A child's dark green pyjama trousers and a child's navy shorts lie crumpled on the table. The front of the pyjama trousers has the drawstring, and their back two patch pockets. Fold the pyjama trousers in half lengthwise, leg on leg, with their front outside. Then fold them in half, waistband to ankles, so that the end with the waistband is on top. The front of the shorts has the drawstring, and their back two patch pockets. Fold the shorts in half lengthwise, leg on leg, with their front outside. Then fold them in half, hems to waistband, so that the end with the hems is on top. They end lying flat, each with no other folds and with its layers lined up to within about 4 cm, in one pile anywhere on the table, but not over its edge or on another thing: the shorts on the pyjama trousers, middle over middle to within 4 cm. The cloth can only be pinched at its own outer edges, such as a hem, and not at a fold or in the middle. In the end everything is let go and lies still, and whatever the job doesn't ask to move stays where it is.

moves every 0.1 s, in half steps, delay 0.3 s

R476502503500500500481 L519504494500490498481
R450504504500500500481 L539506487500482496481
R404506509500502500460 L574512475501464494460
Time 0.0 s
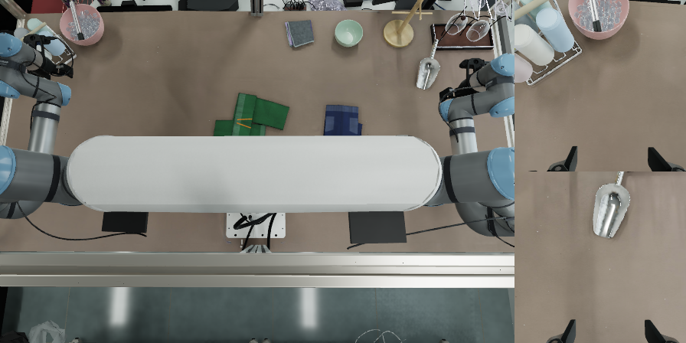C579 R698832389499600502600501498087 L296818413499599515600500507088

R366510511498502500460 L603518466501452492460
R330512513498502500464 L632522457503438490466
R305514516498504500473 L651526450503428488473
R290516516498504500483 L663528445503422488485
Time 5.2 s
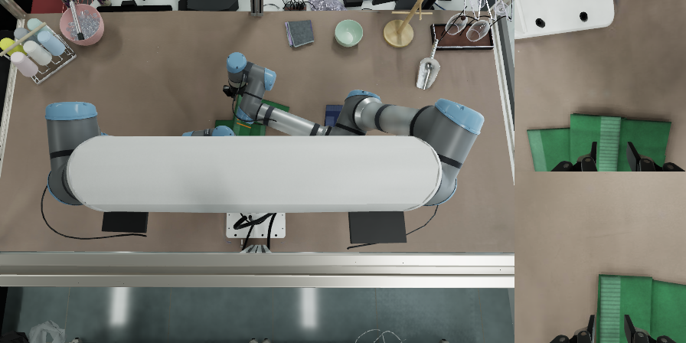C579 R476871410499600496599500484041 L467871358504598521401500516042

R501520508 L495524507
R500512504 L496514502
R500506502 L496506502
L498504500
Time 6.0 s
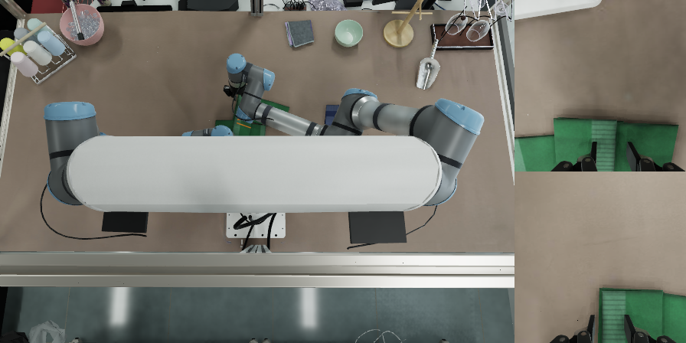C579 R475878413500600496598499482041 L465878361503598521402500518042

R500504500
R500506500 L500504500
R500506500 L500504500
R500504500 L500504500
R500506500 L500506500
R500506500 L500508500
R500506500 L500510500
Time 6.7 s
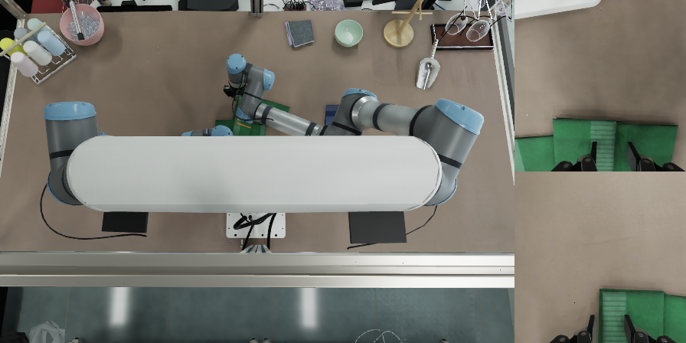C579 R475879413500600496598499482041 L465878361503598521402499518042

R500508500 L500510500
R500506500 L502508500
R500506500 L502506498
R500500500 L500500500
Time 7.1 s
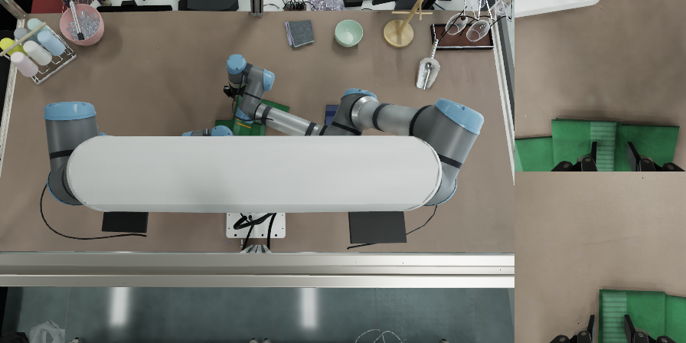C579 R475880413500600496598499482041 L465879361503598521402500518042

hold
hold
L500496500
L500494500
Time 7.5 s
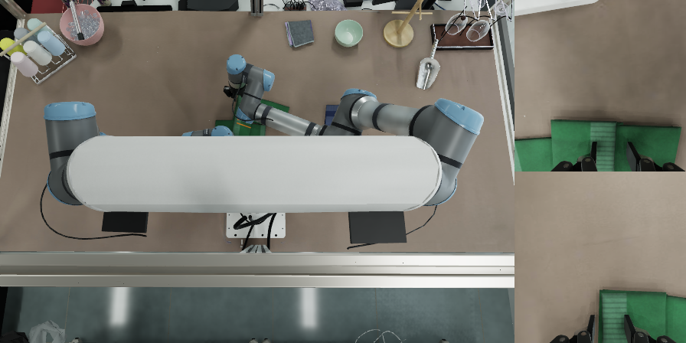C579 R475880413500600496598499482041 L465880361503598521402500518042

L500492500
L500490500
L502490500
L502492500
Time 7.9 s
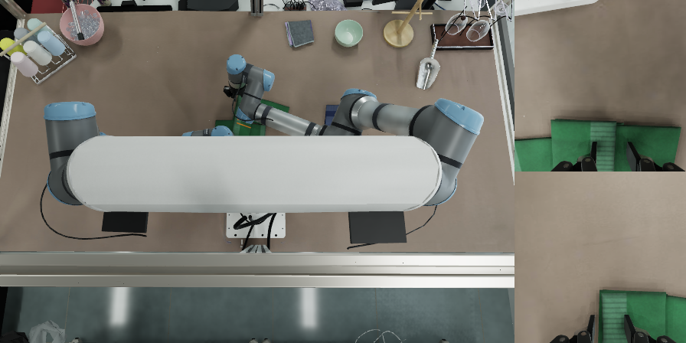C579 R475880413500600496598499482041 L465880361503598521402500517042

R502498500 L502492500
R502496500 L502492500
R502498500500500500460 L502494500500500500460
R502500500500500500460 L502494500500500500460
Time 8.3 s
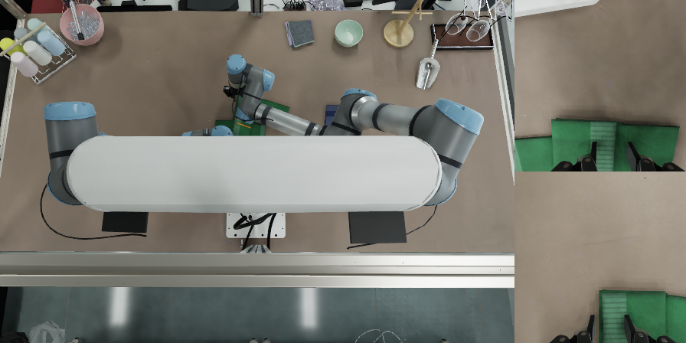C579 R475880413500600496598499482041 L465879361503598521402499517042

R504500500500500500460 L502496500500500500460
R502502502
R502502502500500500468 L502498500500500498470
R502502502500500500483 L502498500500500498484
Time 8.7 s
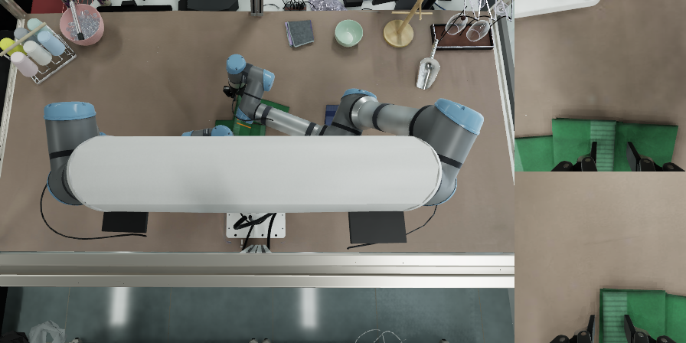C579 R475879413500600496598499483036 L465879361503598521402499517036

R502502502500500500488 L500500500500500500488
R502502502500500500488 L500500500500500500488
R502502502500500500488 L498502500500500500488
hold
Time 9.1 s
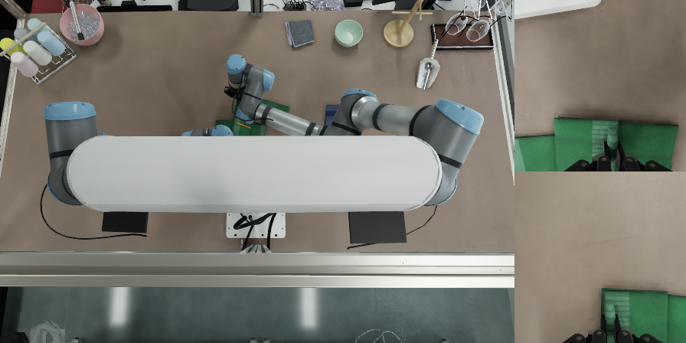C579 R475879413500600496598500483012 L465878361503598520402500517012

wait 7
R498478498500500502490 L498484502500500504490
R498458498501500506490 L498466502501500506490
R498442498501500508490 L498450500501500508490
R498434498501500512490 L502438500503500510490
R498426498501500512490 L502428500503500510490
R498422498501500512490 L502422500503500512490
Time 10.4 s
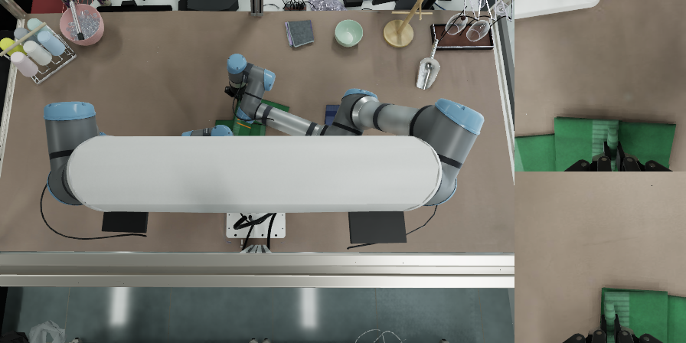C579 R475878413499600496598500483012 L464877361502598520402498517012

R496404500502500514490 L500402502504500514490
R494386503502502518490 L498386504504502516490
R487362510504502520490 L489360511504502520490
R482342516505502524490 L482340518504502522490
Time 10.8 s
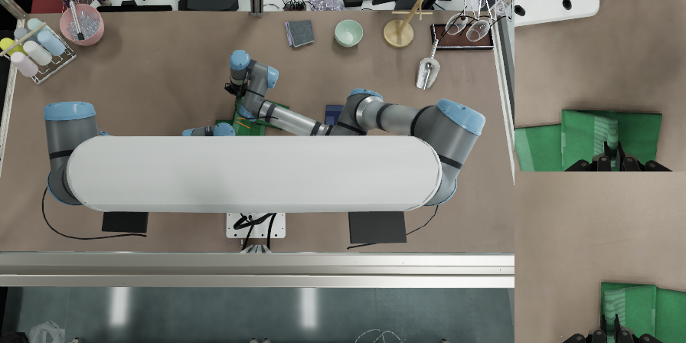C579 R475870413494600496598505483012 L464869361498598521402494517012

R471322527505504526490 L467322528505504524490
R460310537505504528490 L454310537505504526490
R447300550505506528490 L438300553505506528490
R432290560505508530490 L423294565505508528490
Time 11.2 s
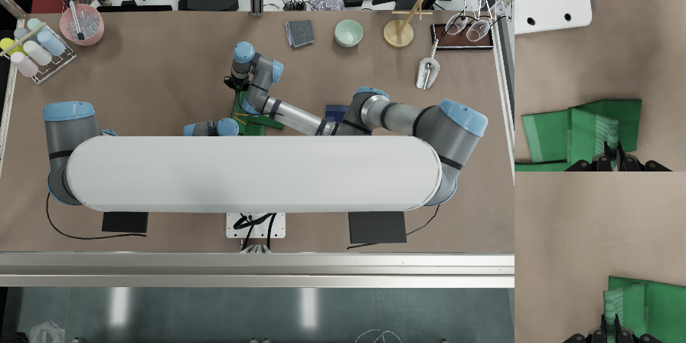C579 R474854414487599498598513482012 L463854362490597523403486518012

R416284574508510531490 L406288579507510529490
R407280583508510531490 L393286589507512529490
R394280595508512531490 L380284598507512529490
R389282603508512531490 L369286606507514529490
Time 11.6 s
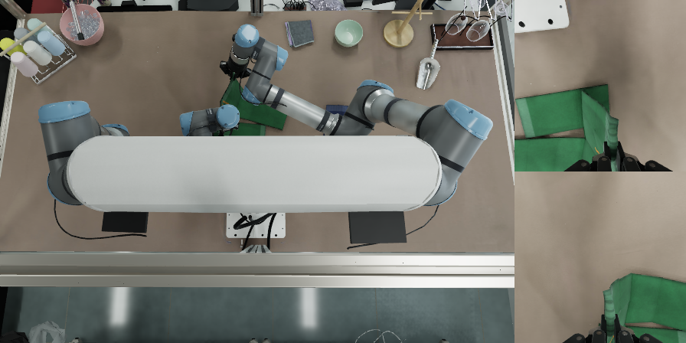C579 R469832420476597500595524480012 L457831369480595525405475519012

R382284608507512529490 L362288611507514529490
R378288611509514529490 L358292615507514527490
R378294611509514527490 L358298615507514527490
R378300611509514527490 L358304613507514527490
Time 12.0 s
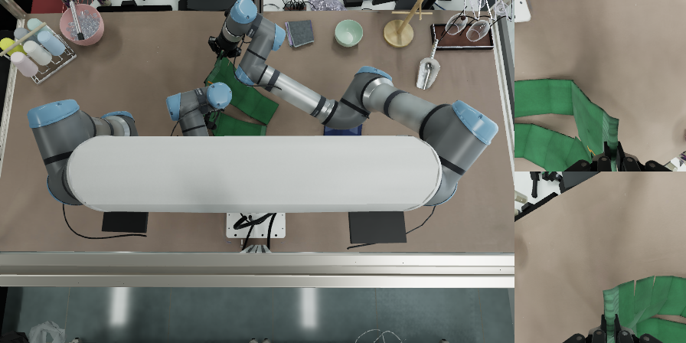C579 R457806431463593505590537476012 L443805380470591530410462523012

R383310604509514525490 L363316608509514525490
R389318599509512525490 L369324604509512523490
R399332588509512523490 L382336594508512521490
R408342579508510521490 L393348585508512519490
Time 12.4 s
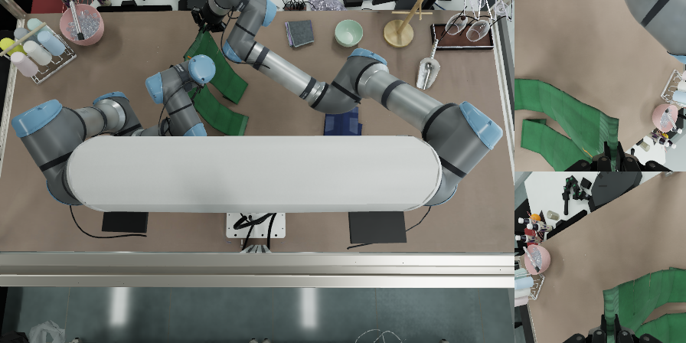C579 R443782445454588511584547473012 L426781395461585534417451527012

R421358567506508519490 L410364573506510517490
R432372556506506517490 L424376561506508515490
R446390542506506515490 L441396547506506513490
R459406533506504513490 L454410537505504511490
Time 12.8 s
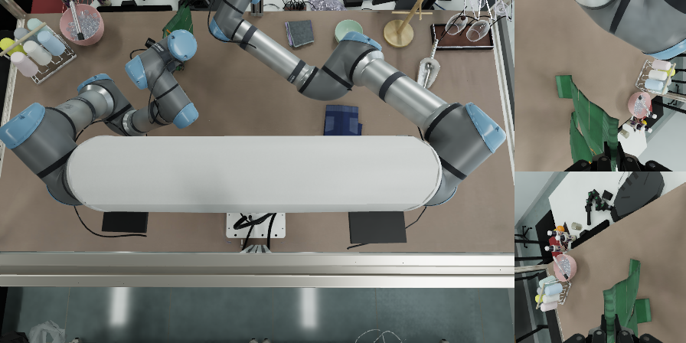C579 R430763457446583516577556470012 L411762407455580539423443529012

R472426521503504510490 L469432524503504510490
R481442512503502508490 L480448516503502508490
R487460506 L489466509503502506490
R492474501 L494478505
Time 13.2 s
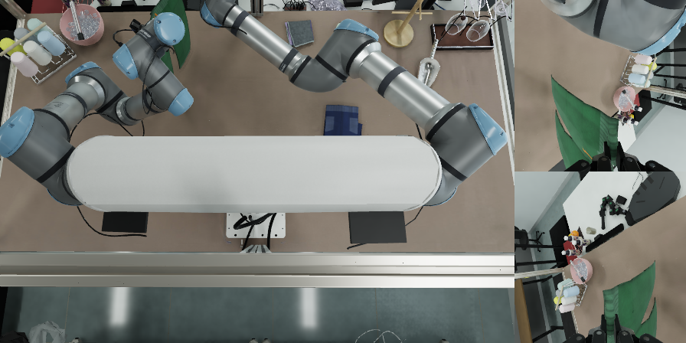C579 R424750463441579519573562470012 L404749413452577542427438530012

R494482499 L498488502
R496488498 L498494500
R496490498 L500496500
R496492498
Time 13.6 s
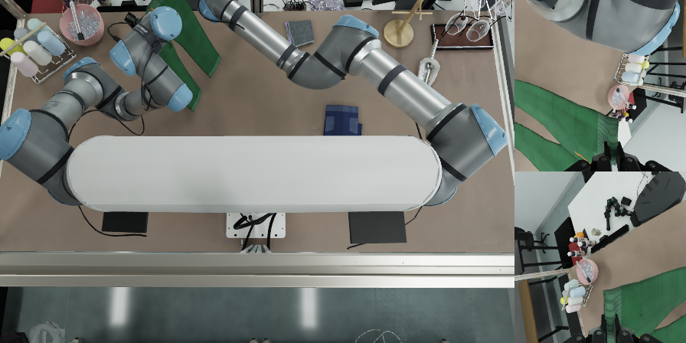C579 R422745464440577520571563469012 L402744414450575543429436530012

R496492498
R498494498
hold
hold
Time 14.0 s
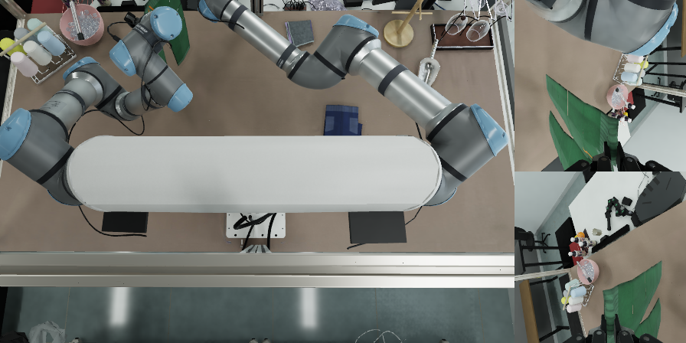C579 R422744464440577521571564470012 L402743415450575544430436530012

hold
hold
hold
hold
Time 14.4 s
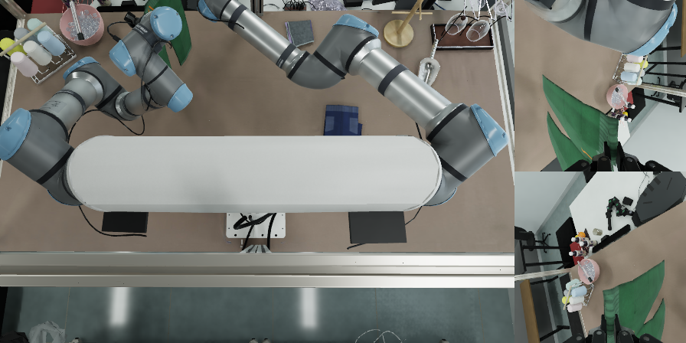C579 R422744464439577521571564470012 L402743415450575544430435530012

hold
R500504500
R500504502
R500504502
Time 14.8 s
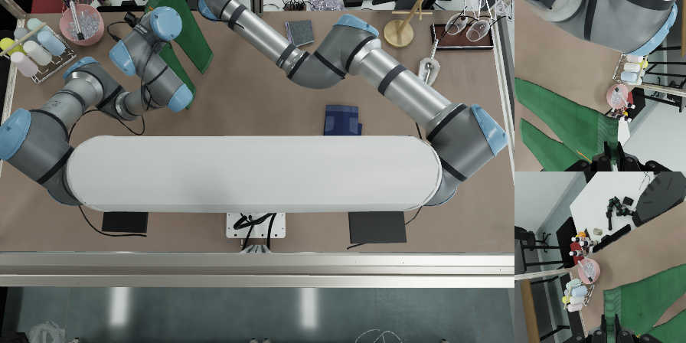C579 R422743464439577521571564470012 L402743415450575544430435530012

R500504502
hold
hold
hold
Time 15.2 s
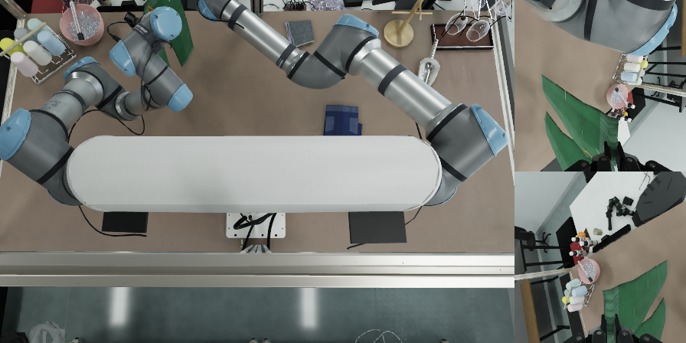C579 R422743464439577521571564470012 L402743415450575544430435530012

hold
R498498496
R498496496
R498498496
